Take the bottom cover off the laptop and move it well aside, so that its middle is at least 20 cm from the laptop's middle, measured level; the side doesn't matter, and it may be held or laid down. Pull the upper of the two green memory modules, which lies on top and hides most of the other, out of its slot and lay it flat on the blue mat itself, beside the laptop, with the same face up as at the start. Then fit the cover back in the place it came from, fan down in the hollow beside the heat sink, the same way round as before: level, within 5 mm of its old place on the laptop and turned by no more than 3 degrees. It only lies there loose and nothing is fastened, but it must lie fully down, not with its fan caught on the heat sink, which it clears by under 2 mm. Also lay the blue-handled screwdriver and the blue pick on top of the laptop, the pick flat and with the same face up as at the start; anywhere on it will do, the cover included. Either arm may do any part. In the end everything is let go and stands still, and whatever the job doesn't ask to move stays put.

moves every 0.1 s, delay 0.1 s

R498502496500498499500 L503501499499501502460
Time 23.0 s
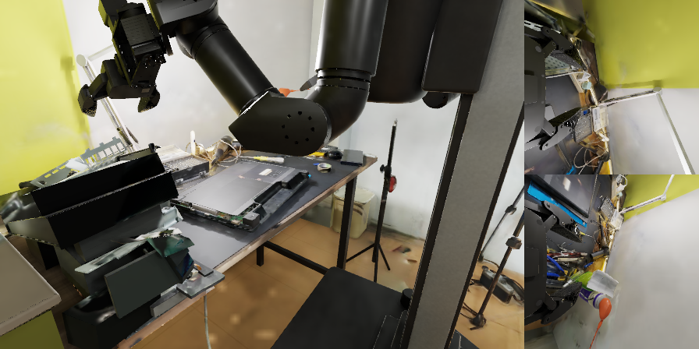C522 R533532541422558523529501596093e626523467 L415533419445559559575503566093e518526363

R497504492501496498500 L505502498498502504460
R492510480502491495500 L513506494494505508460
R489514471503487492500 L518509492491507512460
R486517463504482490500e525487528 L524513489489509515460
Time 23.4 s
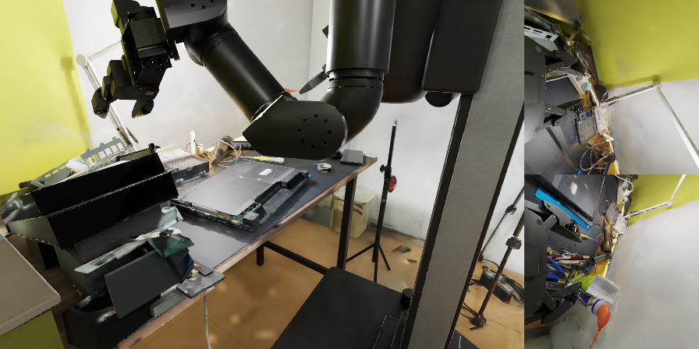C522 R530535536423562518521498598093e629521470 L418533418443557559578514562051e525526359

R484519460505480489500e522485536 L528514487488510517469e549488453
R485521458505479488500 L529515486487511517482e546479444
R484520458505479488500 L528515486485512517494
R484519459505478489500 L527515487486511518500
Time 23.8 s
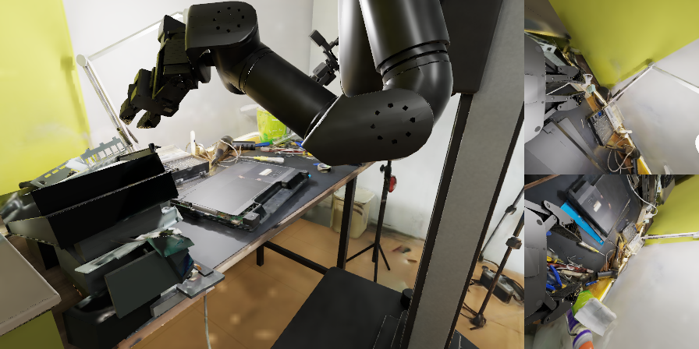C522 R525542520431572502492490599093e635516485 L428537414437551559578544544016e543521342

R484519460505478489500 L526515488486511518500
R485519461505479488500 L526517487486511517500e519463455
R484518462505479489500 L525515487486511517500e512461456
R483517462505479489500e455492540 L527517489485512517500
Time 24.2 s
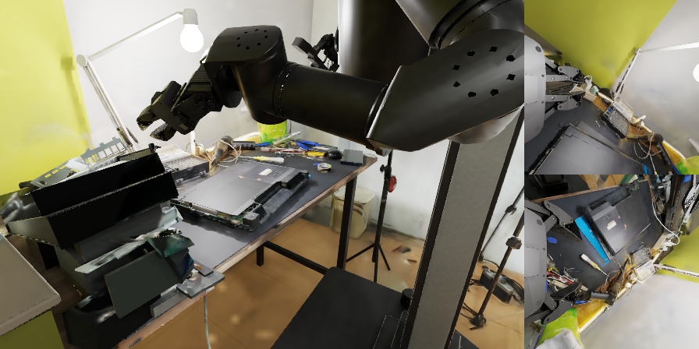C522 R518551502447584487458487590093e625510506 L438540410432543560564575519015e555507326

R484518463506479489500 L526516489486512517500
R483518461506478489500 L525516489486512517500
R484518463506478489500 L524515488486511517500
R482517463506479489500 L524514489486511517500
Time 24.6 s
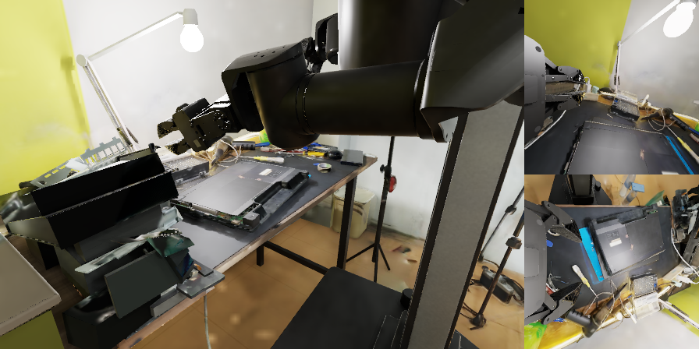C522 R513558488465592481434490575093e607507518 L446544407432537563544589496015e558497316

R482518462506479489500 L525513489487511517500
R481519461506479489500 L525514489487511518500
R482519461506479489500e438495486 L526515489486511517500
R489511476504487494500e465500487 L527515489487511517500
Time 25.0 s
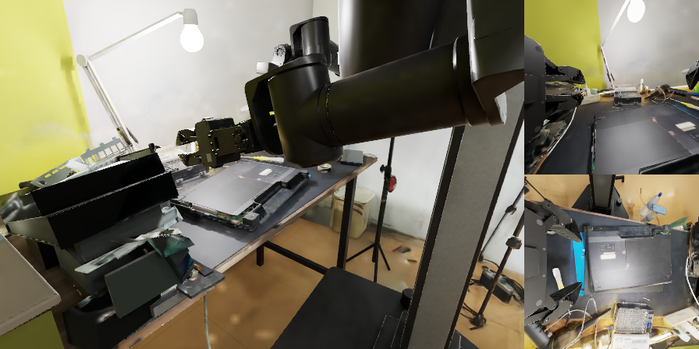C522 R506566471486597480414498551093e582503520 L456548403433531567515595472015e561489312

R496504494502497499500 L527514489487512517500
R500501502 L527520488487511517500
L528523488487511518500
L526534488489508514500
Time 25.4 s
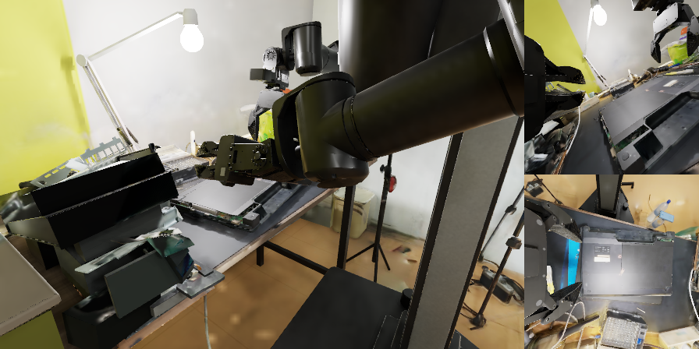C522 R504567467490598482411500545093e575503517 L466553399437526573482587454015e563485311

L522540489492506510500
L514540494496503505500
L507539497498501502500
Re503504497 L502522500
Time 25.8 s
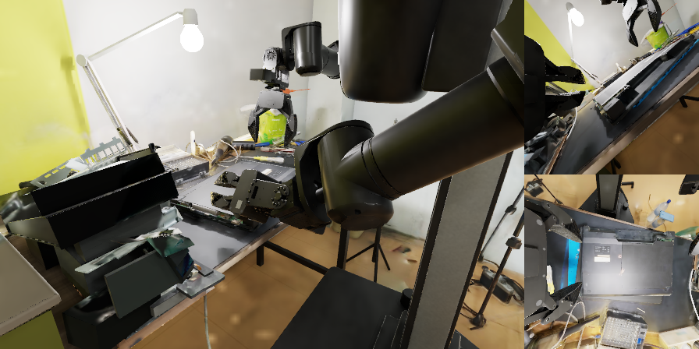C522 R504567468490598482411500545093e575504517 L474568395440525576467579448015e565489314

Re503504497 L500508500
hold
hold
R498499500
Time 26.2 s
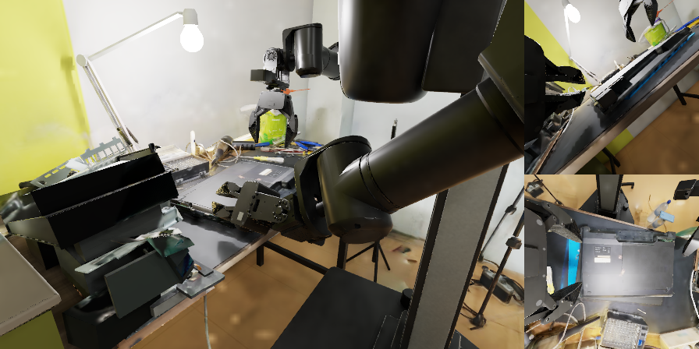C522 R505568467491598482411500545093e575504517 L474572395440525576467578447015e564492316

hold
hold
hold
hold
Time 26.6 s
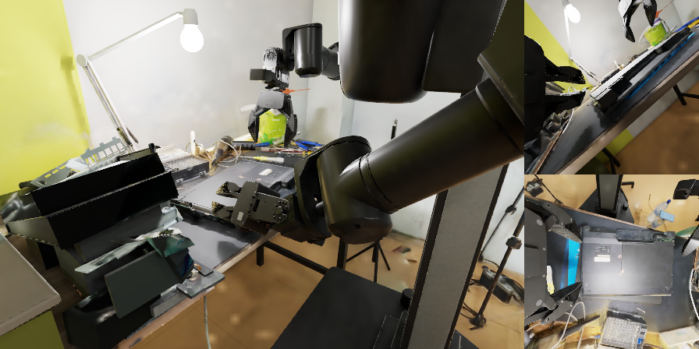C522 R504567468490598482411500545093e575504516 L474572395440525576467578448015e564493316

L500511499500499500500
L500522497
L501521499
L501514501
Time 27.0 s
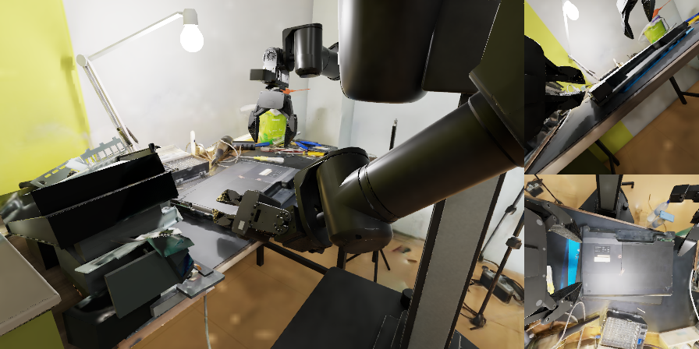C522 R504568467490598482411500545093e575504516 L474577395439525575467579447015e564496318

L502506504
L503502506
L503499506
L503498506
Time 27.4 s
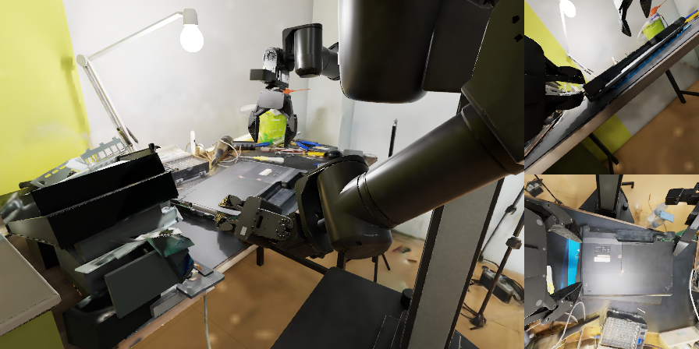C522 R504568467490598482411500545093e575504516 L475579396439525575468578447015e563498320

L502496504
L502495502e497495494
L502486502500500499500e497488489
L503478504
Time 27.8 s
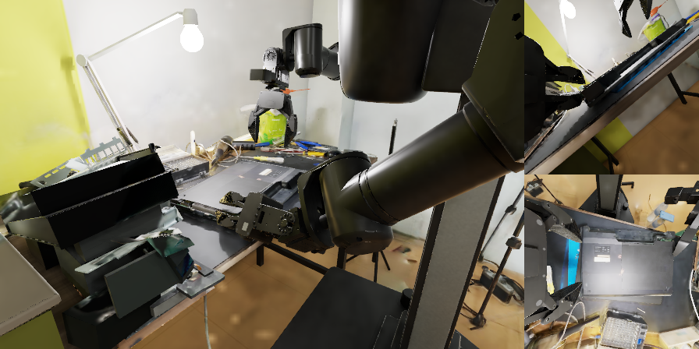C522 R504568467490598482411500545093e575504516 L475578397438525575468578447015e564496319

L505460509500498499500
L508448514501496500500
L507463511
L504488503
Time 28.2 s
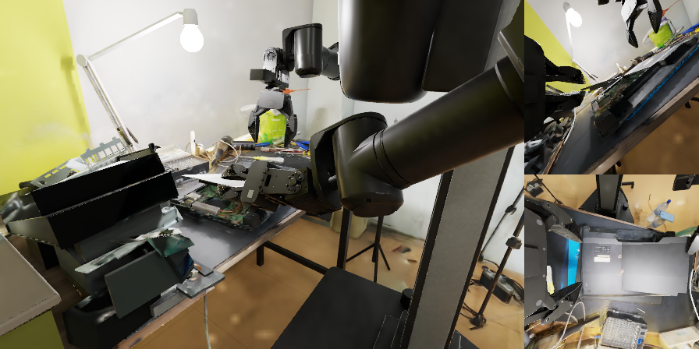C522 R504568467490598482411500545093e575504516 L477563401436525572470579446015e567488315

hold
hold
hold
R500500500500500500483 L500500500499500500484
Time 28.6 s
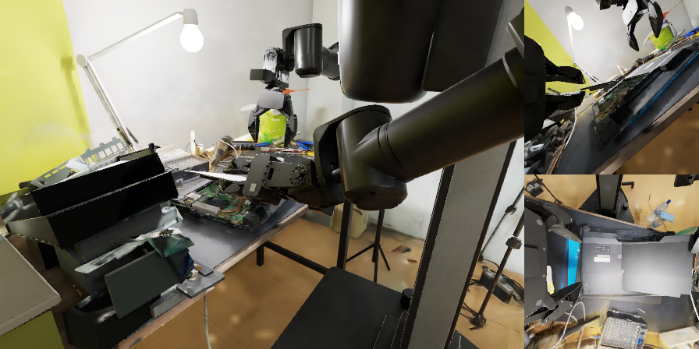C522 R504568467490598482411500545093e575504516 L478561401436525572471579446015e568486315

R500500500500500500483 L500500500500500500484
R500500500500500500486 L500499501500500500490
R500500500500500500494
hold
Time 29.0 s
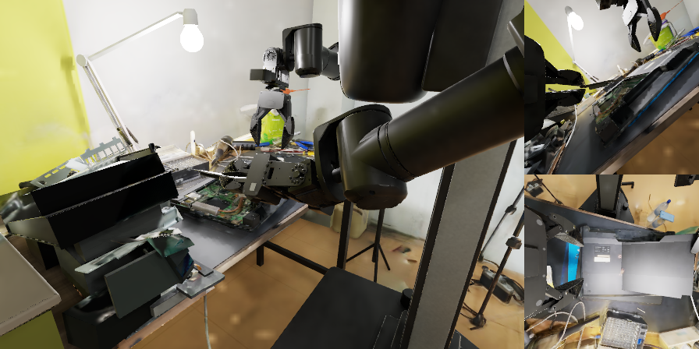C522 R504568467490598482411500545076e575504516 L477561401436525572470579446004e569486315

hold
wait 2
L503492504
L505482508
L507474512
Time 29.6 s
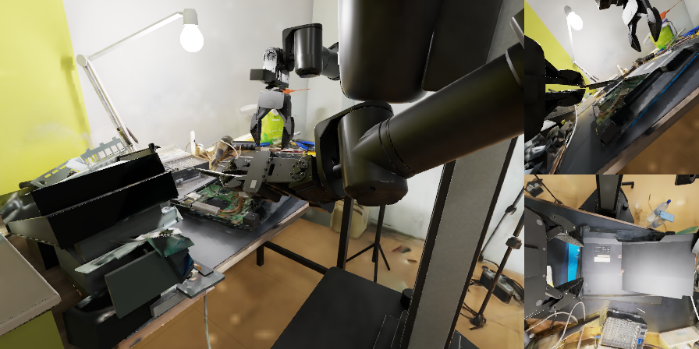C522 R504568467490598482411500545076e575504516 L478559402435526572471578445004e569485314

L508472515
L505474509
L501476502
R497502492 L501482482e496474487
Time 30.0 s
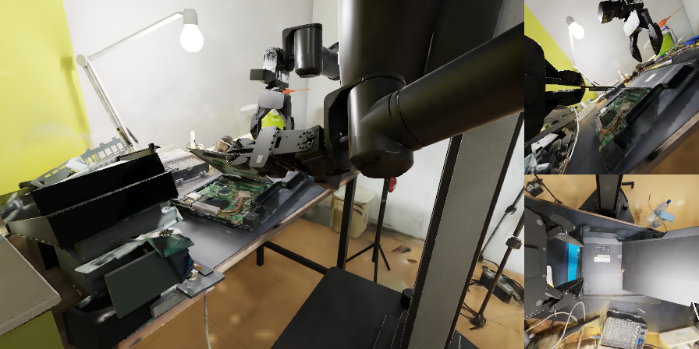C522 R504568467490598482411500545076e575505516 L480549406436526572471579445002e571479312

R494505484 L503486467e495466486
R490508472 L505493454
R487510466 L505494448
R486511462500500500500e480513467 L506498443
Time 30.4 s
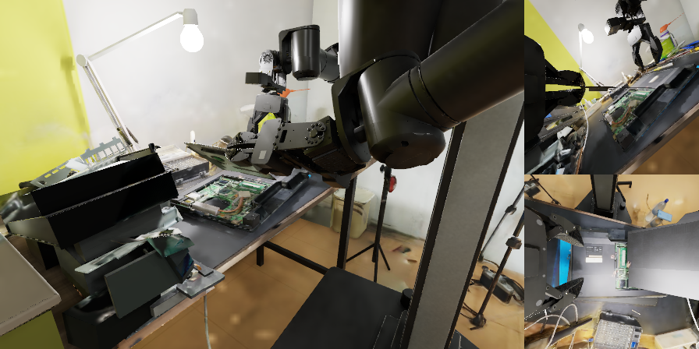C522 R501570459490598481411500546076e570507510 L482544392436525572471579447002e570467308

R487511464e482513465 L506500442
R490513461500501499500 L505502440
R489512462 L505501440
R487512462500501499500 L503501464
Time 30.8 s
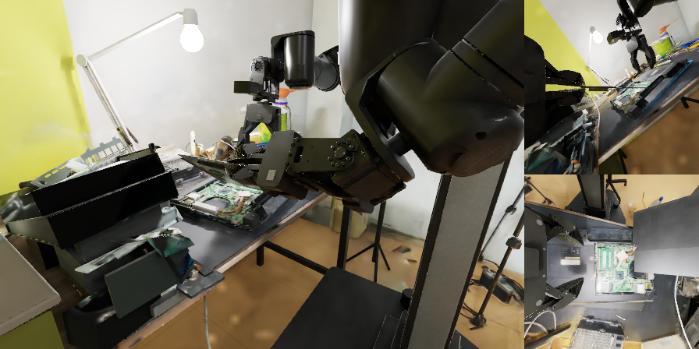C522 R495574442490598482411500546076e561511495 L485544366436525572471579447002e569455306

R487512463 L500501488
R494507478 L499498501
R501503493e502504491 L499498501
R501502501e504503497
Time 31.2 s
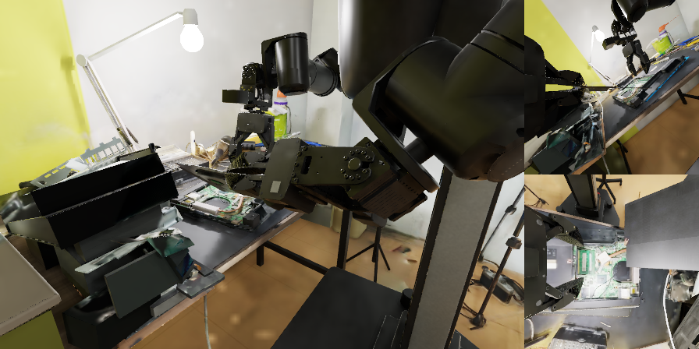C522 R491577433490598482412500547076e557512485 L485544363436526572471579445002e569453306

R501502500
hold
hold
hold
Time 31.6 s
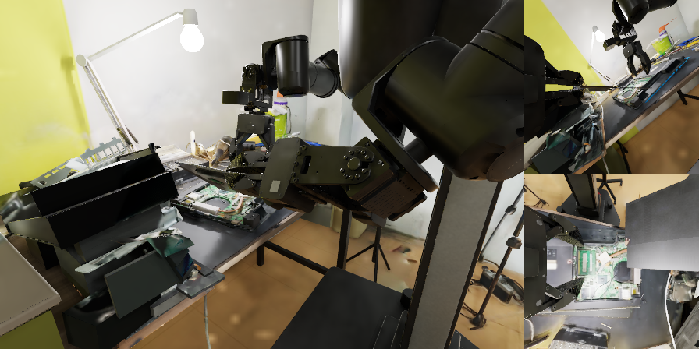C522 R491577432491598482412500547076e558513485 L485544363436526572471579446002e569453306

hold
R500506501
R499512501500501501500
R501514500
R502512500
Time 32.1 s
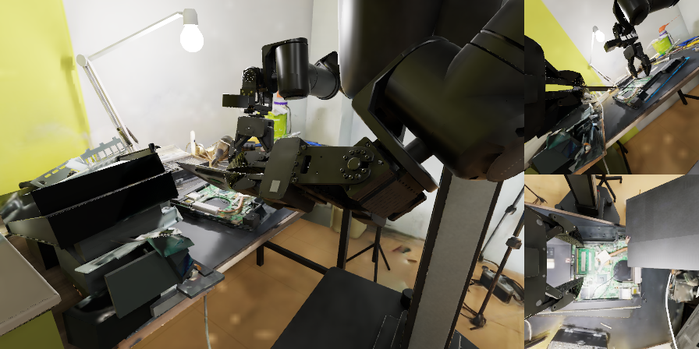C522 R491580433489598482412499548076e559514484 L485544363436526572471579446002e569453306

R501509500
R501507500
R501504500e506505494
Re504504495
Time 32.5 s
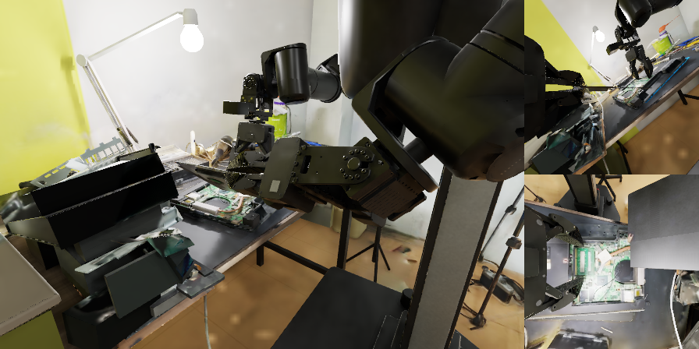C522 R491583433489598482412499548076e561516483 L485544363436526572471579446002e569453306

R501501498
R501500498
hold
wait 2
R500500499500500500480
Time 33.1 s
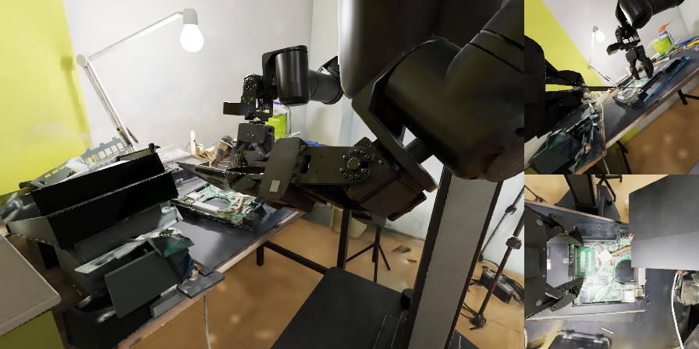C522 R491583433490598482412499548076e562516482 L485544363436526572471579446002e569453306

R500500499500500500480
R500500499500500500485
R499500500500500500489
R499500500500500500489
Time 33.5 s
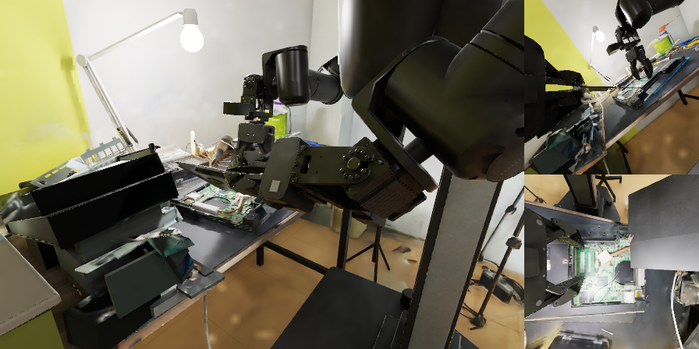C522 R491583433490598481412500548068e562516482 L485544363436526572471579446002e569453306

R499500500501500500489
hold
hold
hold
hold
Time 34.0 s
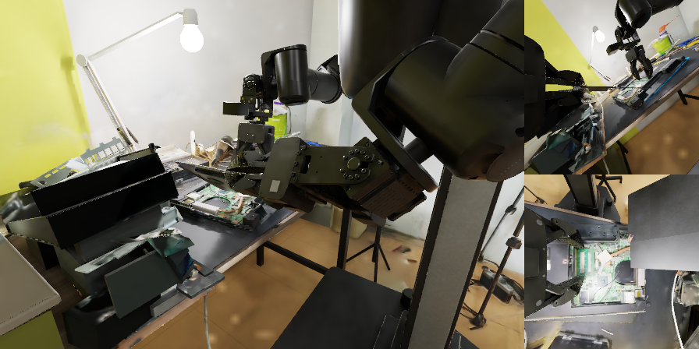C522 R491583433490598482412500548068e561516482 L485544363436526572471579446002e569453306

R499496500
R499492500
R499485500
R499482500
R510482513e505498518
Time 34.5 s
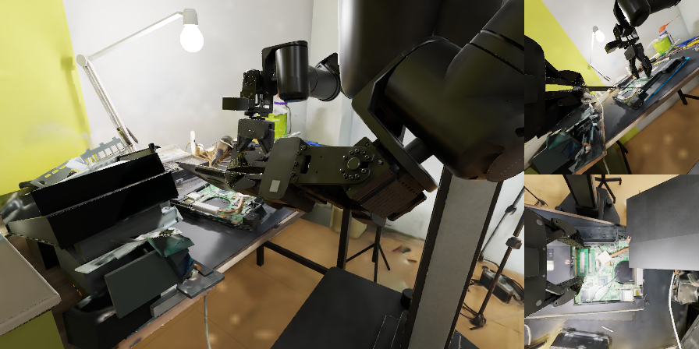C522 R492579432491598482413501548068e561515484 L485544363436526572471579446002e569453306

R521483525e515500530
R533494537
R537499541
R541502544
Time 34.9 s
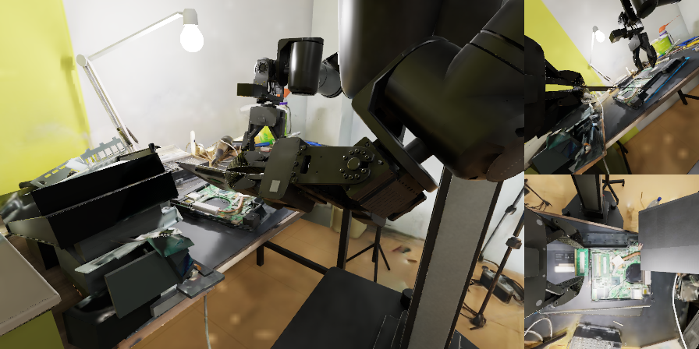C522 R501574443490598482412500548068e567514494 L485544363436526572471579446002e569453306

R541501543
R540501543
R540501543
R535509537
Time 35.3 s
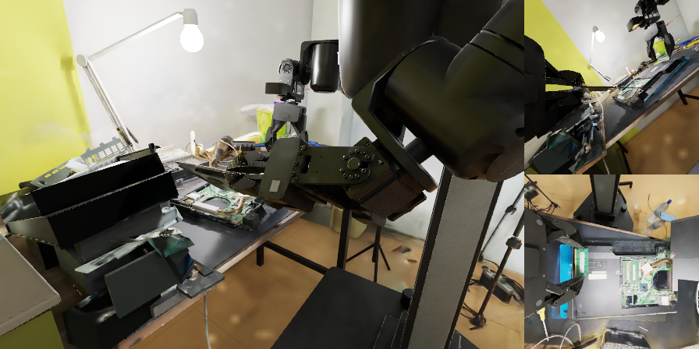C522 R517575461490598482412499548068e586514508 L485544363436526572471579446002e569453306

R529516531
R519523517
R508527507e522505491
R503525502e513507489
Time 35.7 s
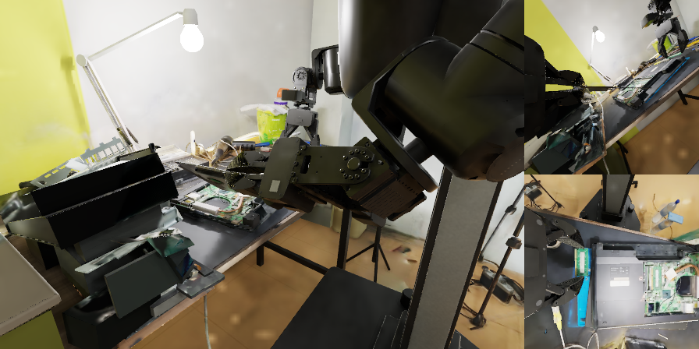C522 R526582470489598482412499547068e603512512 L485544363436526572471579446002e569453306

R502522501
R501515500
R501511500
R500505500
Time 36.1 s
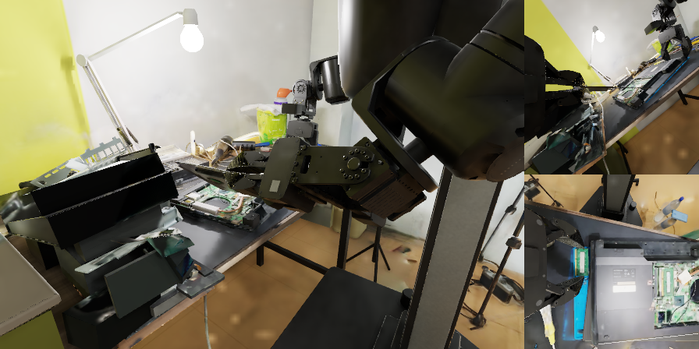C522 R526590471490598482412499548068e606515509 L485544363436526572471579446002e569453306

R502503501
R502502501
R502502501
R502502501
R502502501
R502502501
R502501501
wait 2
R501501500500500500514 L499500509
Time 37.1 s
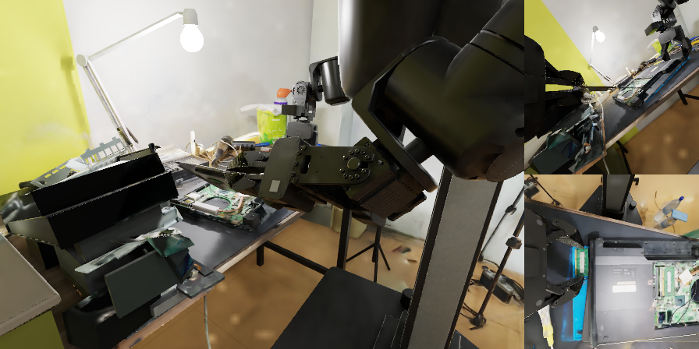C522 R526590471490598482412499548068e606515509 L485544363436526572471579446002e569453306

R501500500500500500510 L498501518500500499498
R500491500500500500507 L497501534
R498481499 L496501545
R495474499 L494499554
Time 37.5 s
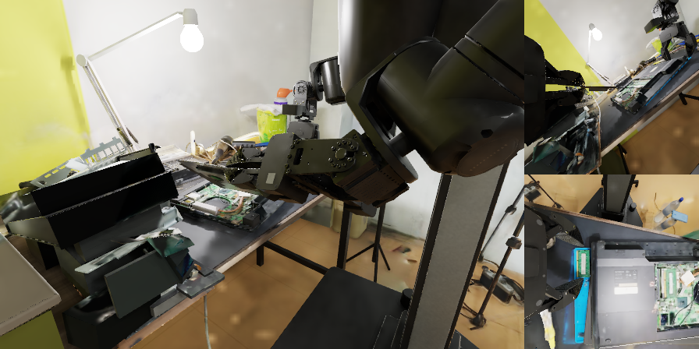C522 R527589471491598482413501548077e606514510 L484545372436527572472578445002e569456306

R496471499 L494499556
R496470500 L495500555
R496470500 L495502553
R496470500 L496505545
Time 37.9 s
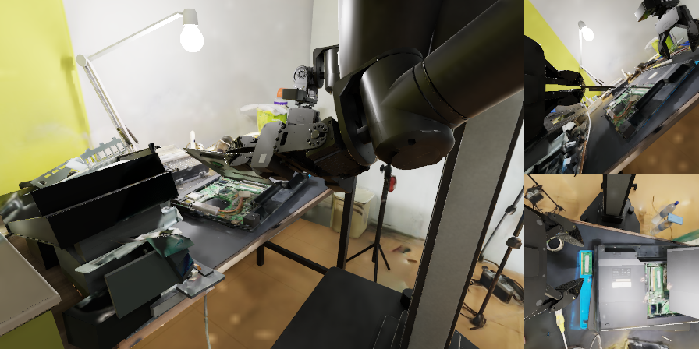C522 R527578471491598482413501549077e603512513 L481546393436527572471578445002e569467308

R496470499 L496507539
R496481499 L498506521
R496492499 L500502507
R498498499 L501502500
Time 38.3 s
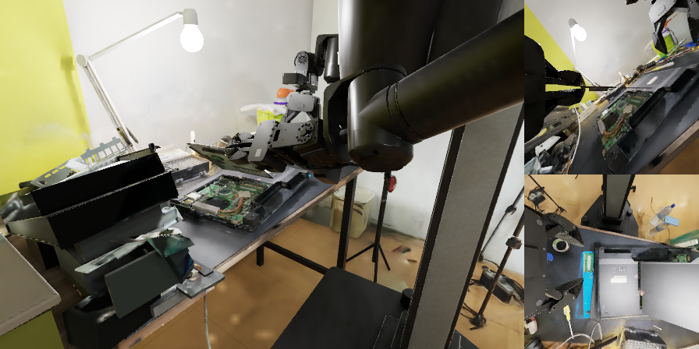C522 R527570471491598482412500548077e599510516 L480548406436526572471579446002e569478310

R498498500
R498498500
R498498500
R498498500
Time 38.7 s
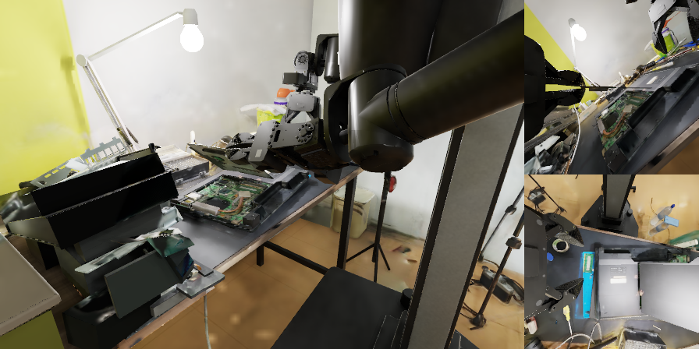C522 R527570471490598482412500548077e599510516 L480548406436526572471579446002e569478311

hold
hold
hold
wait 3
R503500504499503501460 L499501499
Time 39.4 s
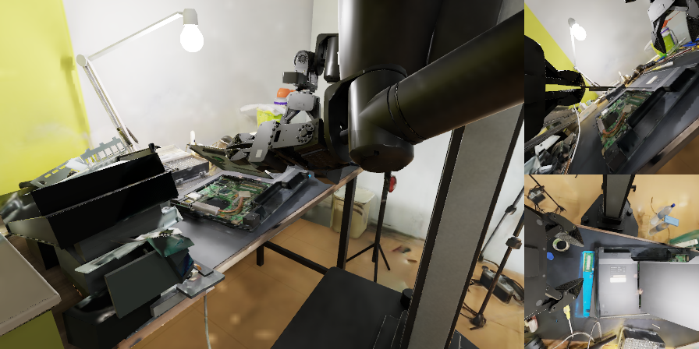C522 R526569471490598482412500548077e599510516 L480548406436526572471579446002e569478311

R507501508499507501460 L498503499
R515502518499516501460 L498507499
R519501525499522501477 L499511500
R523502529498525501489 L497516495
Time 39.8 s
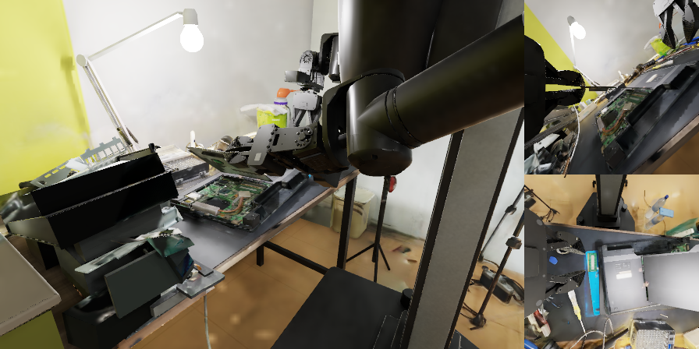C522 R530569476485597483421499561036e606510515 L480550405436526572471579445002e568479311

R524502529498526502500e545505479 L494518490
R526503529498527501500 L492528484
R527503529498527501500 L491536481499499501498
R527505528497528501500 L492542484
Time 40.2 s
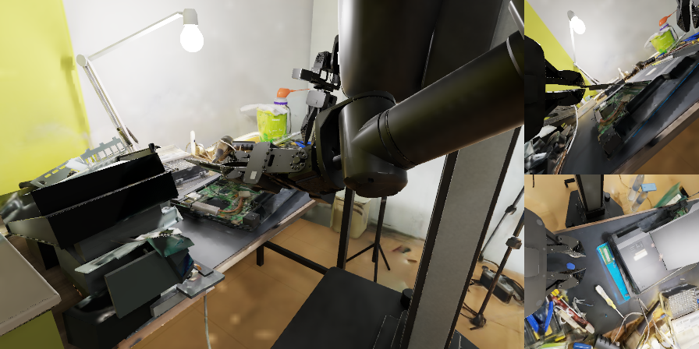C522 R538569488476596488449498586029e622512506 L477558402436525573470579447004e567484313

R527505529497528502500 L494542488
R521517523498522501500 L497536493500500499495
R517529517498515500500 L500532496500500499494
R511522508498508499500e509507451 L501526498
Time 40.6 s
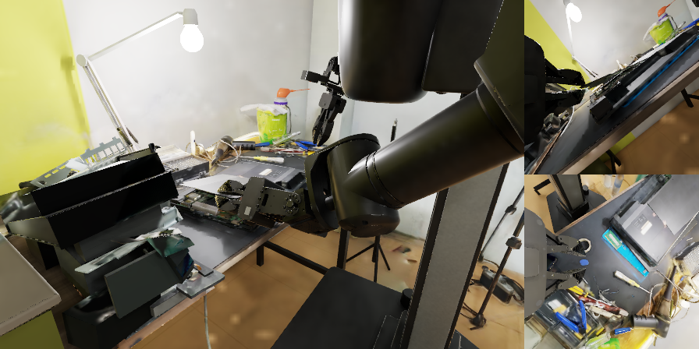C522 R546574498470595495479499598029e634516488 L475572398435524572470579447007e564493317

R508509504499504499500e502505469 L501520499
R503503500 L501511500e494505501
R503502500 L502505500
R502501500 L502502500
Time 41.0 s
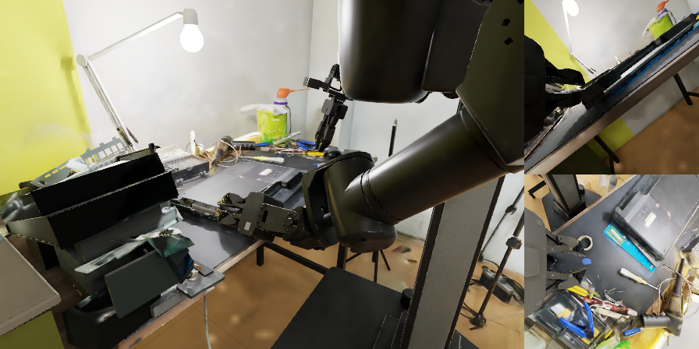C522 R548577500470595495484500599029e636517476 L475578397435524572471579446008e563497319

L502502500
L502502500
L502502500
L501502500
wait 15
R500509500 L500499500500500501514
R500517499 L500499500500500501507
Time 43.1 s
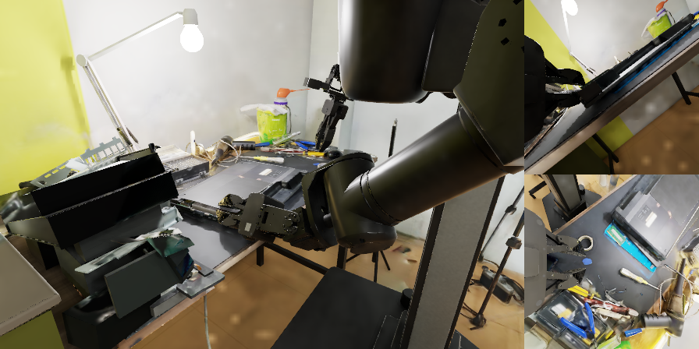C522 R548578500471595495484500599029e636517475 L475579397435525572471579446008e562497319

R502522498 L498499498
R502522498e500501481 L497500496
R502519499e500501486 L496499493
R501516499 L494498491
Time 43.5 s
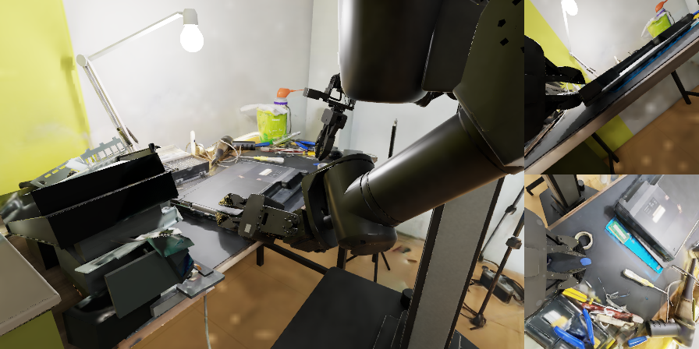C522 R548586499471595495484500599029e636518470 L475579397435525572470579446014e562497318

R500510500 L496489492
R500507499 L498481495
R500503500 L505472497
Re503498507 L510469496
